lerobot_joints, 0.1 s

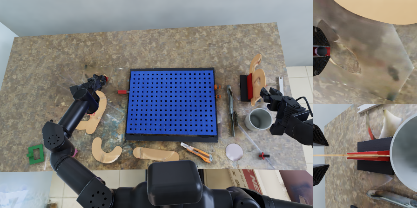R joints 77 -81 -87 -115 69 -46 29, 474 -473 215, 71 -5 -70, 7 100 0, 30. L joints -81 57 -96 -73 -167 -23 31, 644 445 34, 56 0 -83, 81 20 55, 15. Camera 145 -14 1127, 28 9 -95, 1 -100 -9
{"right_j1.pos": 76.8, "right_j2.pos": -81.0, "right_j3.pos": -86.9, "right_j4.pos": -115.0, "right_j5.pos": 69.4, "right_j6.pos": -46.4, "right_j7.pos": 29.5, "right_grip.pos": 29, "left_j1.pos": -80.7, "left_j2.pos": 57.1, "left_j3.pos": -96.4, "left_j4.pos": -72.6, "left_j5.pos": -167.0, "left_j6.pos": -22.9, "left_j7.pos": 31.3, "left_grip.pos": 14}

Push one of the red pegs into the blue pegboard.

{"right_j1.pos": 76.8, "right_j2.pos": -81.0, "right_j3.pos": -86.9, "right_j4.pos": -115.0, "right_j5.pos": 69.4, "right_j6.pos": -46.4, "right_j7.pos": 29.5, "right_grip.pos": 29, "left_j1.pos": -82.8, "left_j2.pos": 60.7, "left_j3.pos": -93.7, "left_j4.pos": -78.1, "left_j5.pos": -161.9, "left_j6.pos": -26.4, "left_j7.pos": 32.2, "left_grip.pos": 0}
